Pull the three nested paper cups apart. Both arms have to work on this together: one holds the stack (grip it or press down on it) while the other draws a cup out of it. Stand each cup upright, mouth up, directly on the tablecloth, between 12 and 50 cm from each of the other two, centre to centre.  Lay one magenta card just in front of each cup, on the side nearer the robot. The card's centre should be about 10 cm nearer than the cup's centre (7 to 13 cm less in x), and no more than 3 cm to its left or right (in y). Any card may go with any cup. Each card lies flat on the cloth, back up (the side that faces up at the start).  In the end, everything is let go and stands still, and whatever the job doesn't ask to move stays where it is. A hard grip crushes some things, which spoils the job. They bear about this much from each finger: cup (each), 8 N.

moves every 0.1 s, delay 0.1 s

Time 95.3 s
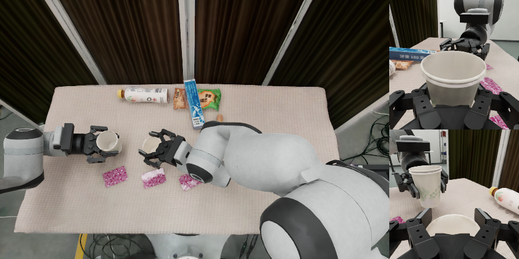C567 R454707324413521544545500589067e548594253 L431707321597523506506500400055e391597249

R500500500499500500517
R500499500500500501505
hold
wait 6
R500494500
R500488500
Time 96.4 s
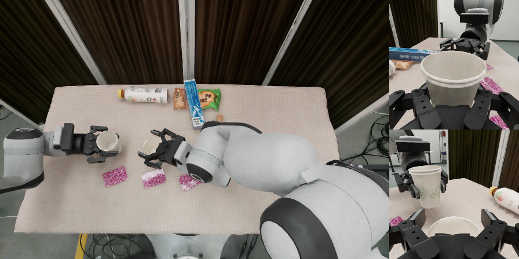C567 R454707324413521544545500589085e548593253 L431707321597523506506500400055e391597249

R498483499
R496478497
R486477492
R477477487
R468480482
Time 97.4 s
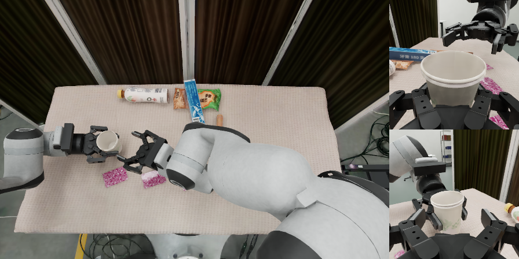C567 R439694317412519543544503590085e543587245 L431707321597523506506500400055e391597249

R484499506501501497500
R484500507501501497500
R484501507502500497500
R485502507
R486503507
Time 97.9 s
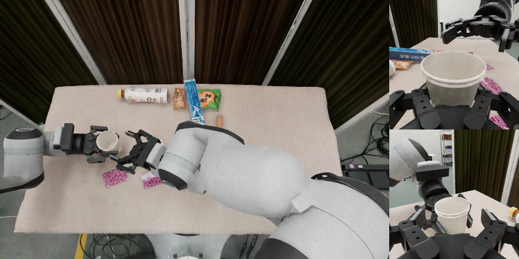C567 R435691317412520543545503589085e541587244 L431707321597523506506500400055e391597249

R486505507
R486505507
R488507507
R490508507
R493509507
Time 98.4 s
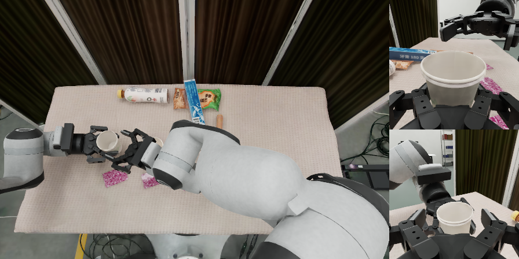C567 R432690317412520543544502590085e540587244 L431707321597523506506500400055e391597249

R494510507
R494510507
R494510507
R494508507
R496506505
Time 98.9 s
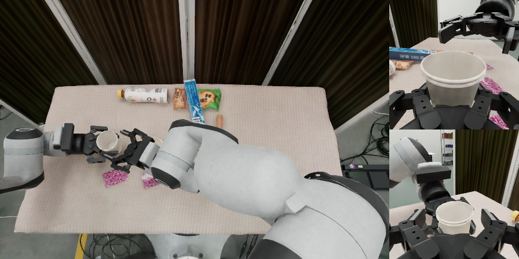C567 R431691318412521544545501589085e540588245 L431707321597523506506500400055e391597249

R498503504
hold
R502498500
R502497499
R502497498
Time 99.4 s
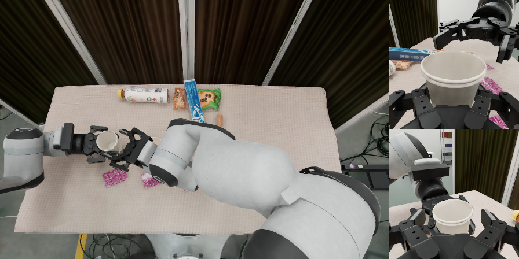C567 R430693319413521544545500589085e539590247 L431707321597523506506500400055e391597249

R503497499
R503497499
R503497499
R503497499
R502498498
R502498498
R502499497
R502499497
R502500497
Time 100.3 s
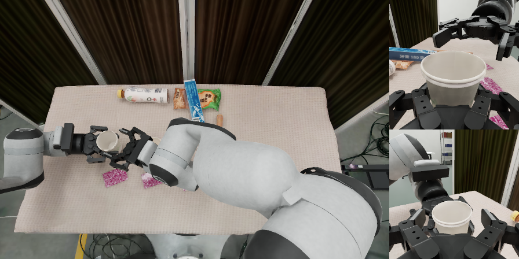C567 R430692319413521544545500589085e539589247 L431707321597523506506500400055e391597249

R501500498
hold
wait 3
R491500505
R482501509501500498500
R475502512
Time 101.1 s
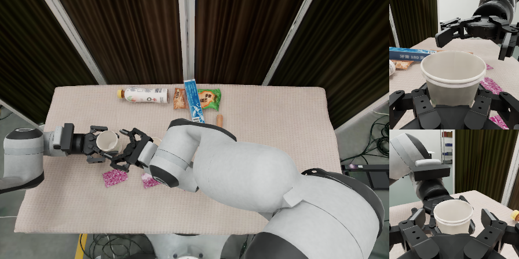C567 R430692319413522544545500589085e539589246 L431707321597523506506500400055e391597249

R471505514501500497500
R473508512
R475513512
R479516512
R481516513
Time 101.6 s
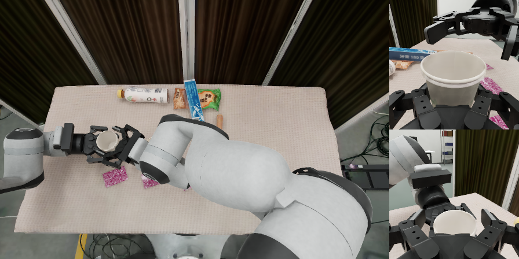C567 R424690321413522544545499589085e537590247 L431707321597523506506500400055e391597249

R485515512
R485514512
R485513511
R483513511
R483513510
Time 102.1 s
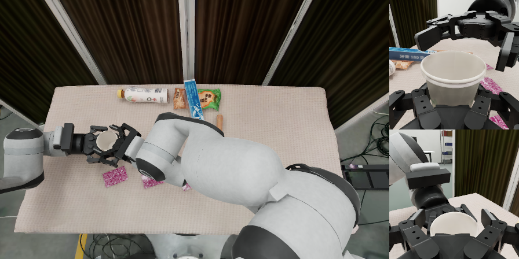C567 R421691323413522544545499589085e536593249 L431707321597523506506500400055e391597249

R485513509
R488513508
R491513508
R492512507
R493512507
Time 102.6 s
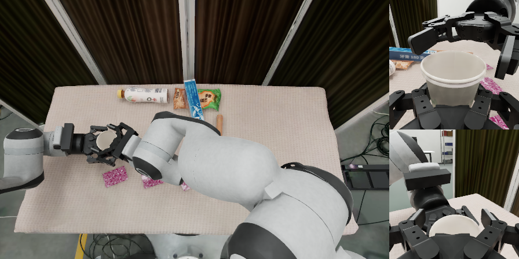C567 R419692323413522544545499589085e534595250 L431707321597523506506500400055e391597249

R493510506
R494507504
R496504503
hold
R501498501
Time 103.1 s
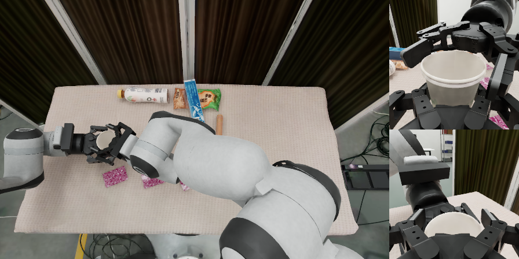C567 R417695325413524544545498589085e532598252 L431707321597523506506500400055e391597249

R502497499
R502497499
R502497498
R502497498
R502497498
R502497498
R502497498
R502498498
R502498498
R502499498
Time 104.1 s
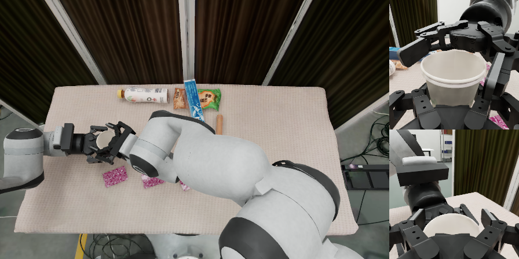C567 R417694326413523544545498589085e532598252 L431707321597523506506500400055e391597249

R502500497
R502500498
R502500499
R501500500
hold
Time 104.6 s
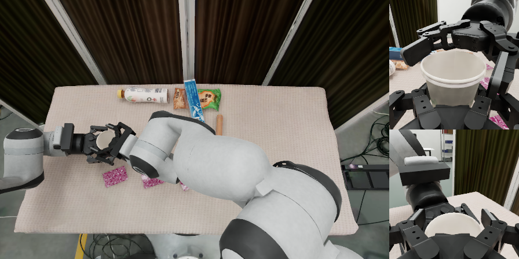C567 R417694325413524544545498589085e532597251 L431707321597523506506500400055e391597249

R501500501500500500482
R501500501500500500482
R500500501500500500484
hold
hold
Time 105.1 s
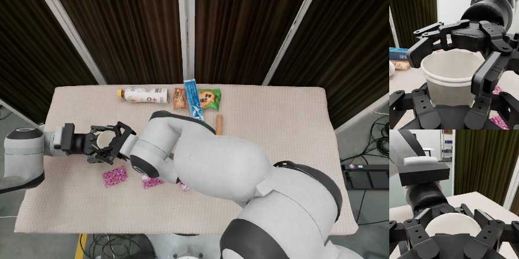C567 R417694325414524544545498589067e532597251 L432707321597522506506500400055e391597250

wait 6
R499499500
R499497500
R499495500
R499492500
R499488500
R499484500
R499484500
R500485500
R500487499
R500489499
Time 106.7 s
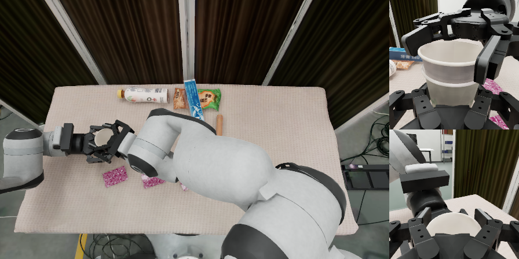C567 R417690325414524544545497589068e533595250 L431707321597522506506500400055e391597249

R501489499
R501491498
R501493498
R501496498
R501498498
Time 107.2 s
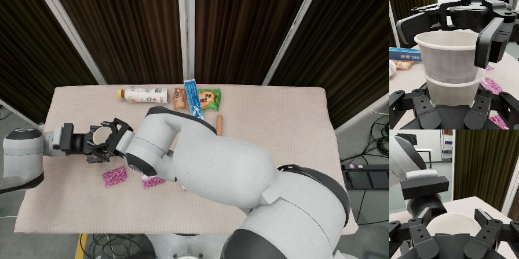C567 R417687326414524544545497589068e533594249 L431707321597522506506500400055e391597249

R501499498
R501499498
R501499498
R501499499
hold
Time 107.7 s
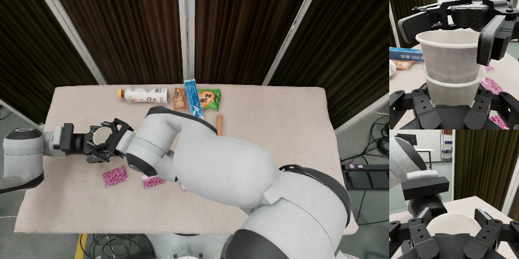C567 R417687325414524544545498589068e533593248 L431707321597522506506500400055e391597249

hold
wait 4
R499490500
R499480499
R498468499
R498460499
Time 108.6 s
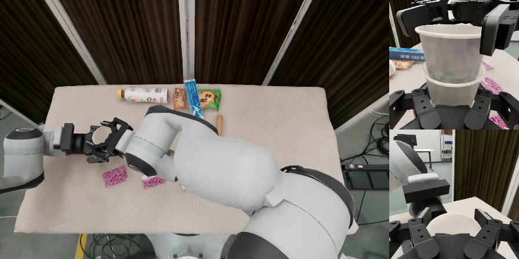C567 R417684325414524544545498589068e534592247 L431707321597523506506500400055e391597250

R499455499
R501454499
R516464499
R530475499
R539485499500499501500
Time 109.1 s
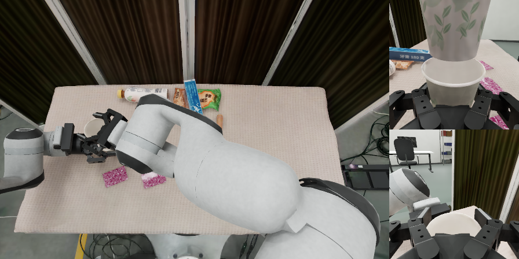C567 R418668325414524545546498589068e536585240 L431707321597523506506500400055e391597250

R546495498
R547499497
R547501495
R534500494
R533502494501498502500e518491490
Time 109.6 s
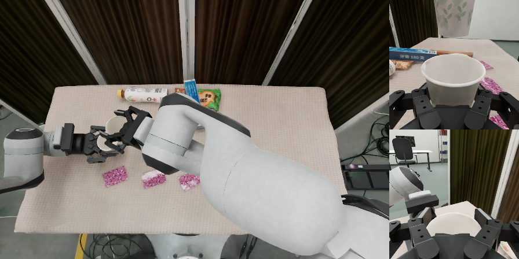C567 R436668326414525545546498589068e544579234 L431707321597523506506500400055e391597250

R533505494501498503500e518493492
R538508495501498503500
R530506497501498503500
R531508497501498503500
R530509496501498503500
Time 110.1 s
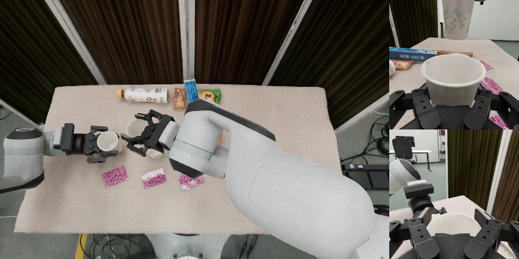C567 R450672325414524545546499589068e549576232 L431707321597523506506500400055e391597250

R534512497501498502500
R528508498
R530509500e515500502
R532510500501499503500e517501503
R537512500501498503500
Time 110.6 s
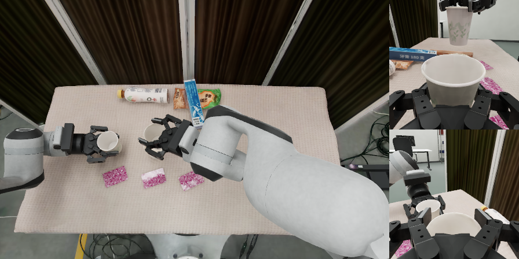C567 R462678324414525545546499589068e553576232 L431707321597523506506500400055e391597250

R528509500501498503500
R528511500501498503500 L500504500
R528513501501498504500 L500508500
R533517502501498504500 L500511500500500501500
R527514503501499504500 L500510501
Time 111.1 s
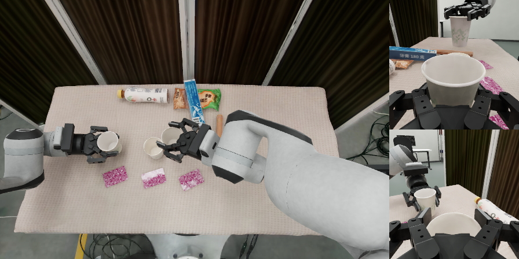C567 R476684323414524544546500589068e558576232 L431708321597523506506500400055e391597250

R526520504501499504500 L501513501
R524525504501499504500 L501516502500501500500
R524530505502498503500 L501519502
R519534506503499503500 L500520502
R513535506503499503500e527528535 L500520504
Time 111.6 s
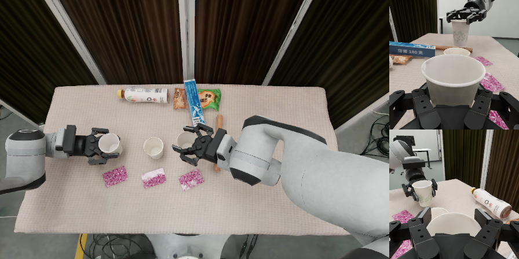C567 R487692322414525544546502589068e563578235 L431711320597526505506499400055e391598250

R507532506503499503500e525529534 L499518505501500499500
R503527508504498503500 L499516506
R500518511504498503500 L498513507
R497514512504499503500 L498512507
R496512512504499503500 L498511507
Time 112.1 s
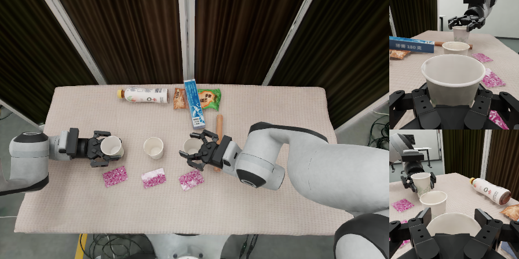C567 R492702321414525544546503589068e569584242 L432715319596526506506498400055e390600252

R496512511504499503500 L498512507502501500500
R497512511504499502500 L499512507
R498513511504499502500 L499512507
R499514511504499502500 L499512507
R499513511504499502500 L499512507
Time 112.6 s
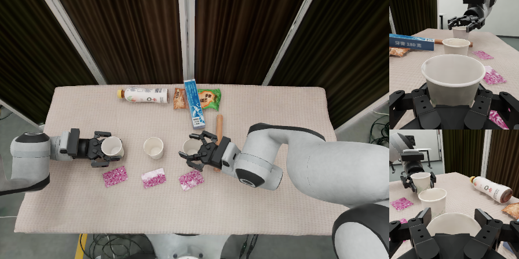C567 R491705321413524544546503589068e571586245 L431717320596527505506498400055e390600252

R498511511504499502500 L498510507
R498508511504499502500 L498509507
R497506510504499502500 L498507507
R498505510504499502500 L499507507
R498505510504499501500 L499506506
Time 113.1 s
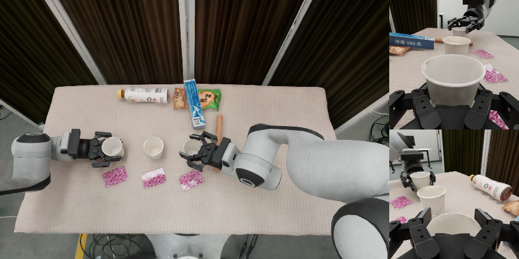C567 R491707322413523544546503589068e572588247 L431718320596527505506498400055e390602253

R498505509503499501500 L499506505
R497505506 L500504504
R497503503 L500502502
R497501500
R498499499 L501498499
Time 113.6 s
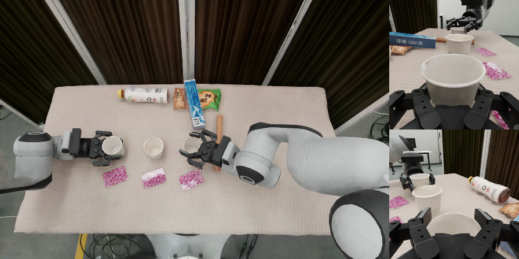C567 R491708324413520544545501589068e573591249 L431720321596526505506499400055e389604254

R500499498 L501498499
R501499498 L501498499
R501499498 L501498499
R501499498 L501498499
R501499498 L500498499
R501499498
R501499498
R501499498
R501499498
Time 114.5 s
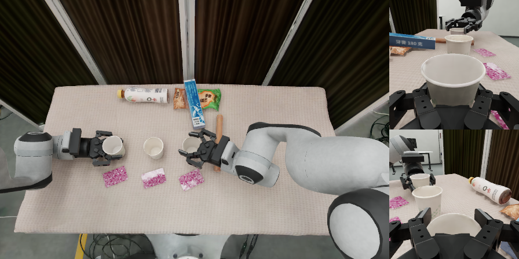C567 R490708324412520544545500589068e573591249 L431720321596526505505499400055e389604254

R501499498
R501499498
R501499498
hold
hold
hold
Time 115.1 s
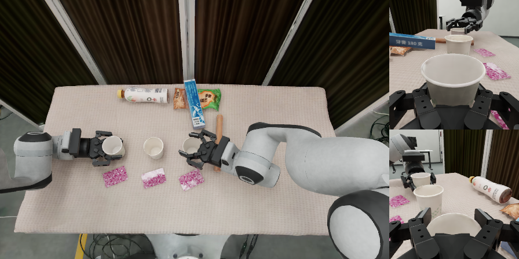C567 R491708324413522544545500589068e572591249 L431720321596526505505499400055e389604254

hold
hold
hold
R500500501500500501517 L500499500500500500530
R500500501500500501517 L500499500500500500530
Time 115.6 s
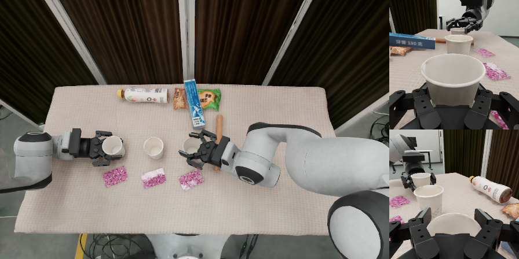C567 R491708324413522544545501589068e572591249 L431720321596526505505499400056e389604254

R500500501501500501516 L500499500500500500528
L500499500500500500516
hold
hold
hold
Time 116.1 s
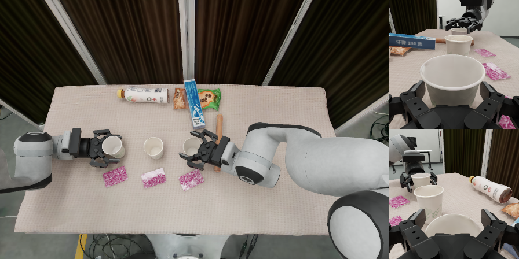C567 R491708324413522544545501589085e572591249 L431720321597526505505499400085e389604254

hold
hold
hold
hold
hold
R501494501 L491497499
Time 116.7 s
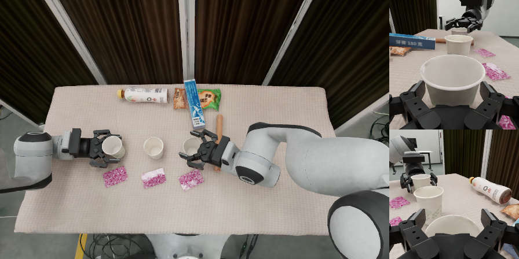C567 R491708324412521544545501589085e572590248 L431720321597526505505499400085e389604254

R500486501 L483495498
R505479498 L471492498
R509473495 L462490497
R520469487 L462487498
R530467479 L466484499
R535468475497500498500 L473484500
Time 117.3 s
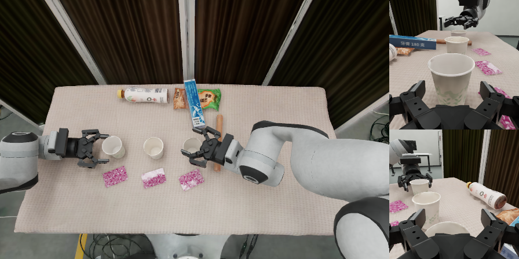C567 R494702325412518545545499589085e573587245 L420716320597526505505501400085e387603252

R527476478497500498500 L484489500
R522479478497500498500 L488487500
R517482480497499499500 L491487500
R515483481497499499500 L491485500
R515485484 L490486500
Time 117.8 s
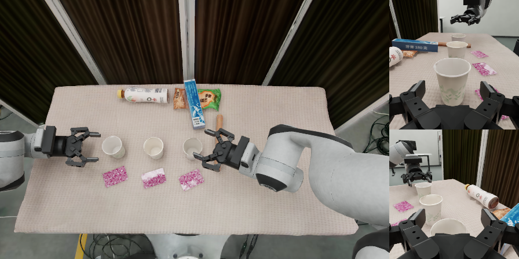C567 R504695319413519545546499589085e572580235 L414711320597525505505501400085e386602249

R514486486 L491488499
R512488488 L492491499
R510489489 L494493499
R509490489 L494494499
R509491490 L495494500
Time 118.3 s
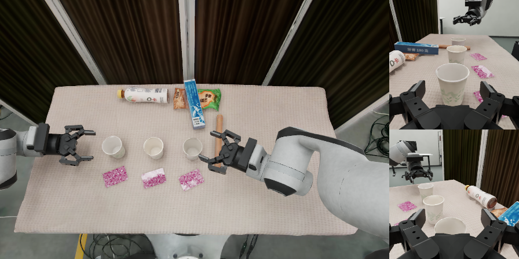C567 R508692317413519545545499589085e571576231 L411706320597526505505501400085e386599248

R510491490 L494494500
R508492491 L495495500
R506493492 L496497500
R504494493 L498499500
R502495494
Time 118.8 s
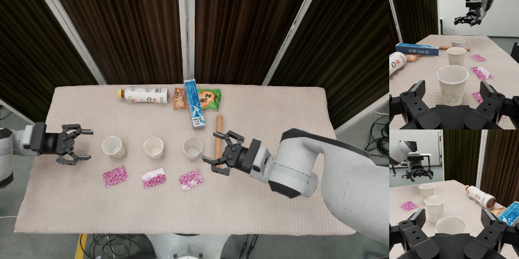C567 R510691315413519545545499589085e570575228 L410704320597526505505501400085e386599247

R502495495
R502495496
R502496497
R501498498
hold
